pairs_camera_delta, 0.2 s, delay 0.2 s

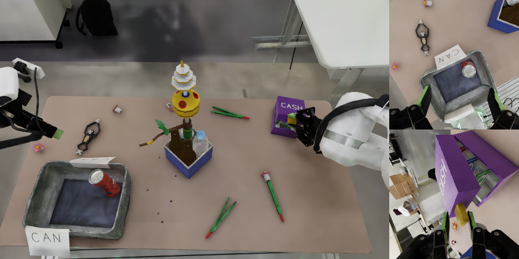R 345 -32 988, -40 -30 86, 12 92 38, 34. L -366 -1 702, 28 32 91, 86 34 -38, 88. Camera 952, 0 -51 -86

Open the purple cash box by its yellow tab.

R: position x=+6 y=-27 z=-12 rotation rx=-7.4 ry=-1.5 rz=+4.9 grip=-1 | L: position x=+0 y=+0 z=+0 rotation rx=+0.0 ry=-0.1 rz=+0.0
